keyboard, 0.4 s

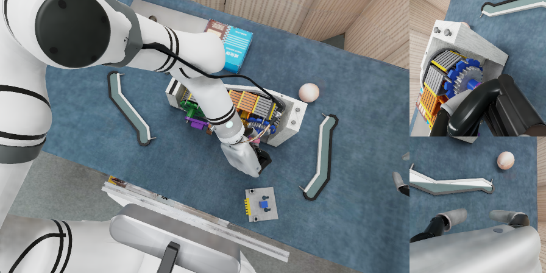R 450 533 66, -23 81 54, 30 -47 83, 31, tips 3 97 124, -7 125 146, -14 81 85, -30 80 74, -46 82 66. L 135 589 141, 44 70 57, 7 61 -79, 11, tips 7 100 115, 27 111 141, 22 86 74, 40 82 70, 57 84 62. Camera 751, 1 97 25, 100 -1 0

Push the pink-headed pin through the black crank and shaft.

R> z2 L> a4 f4 w2 i1 j3 x11
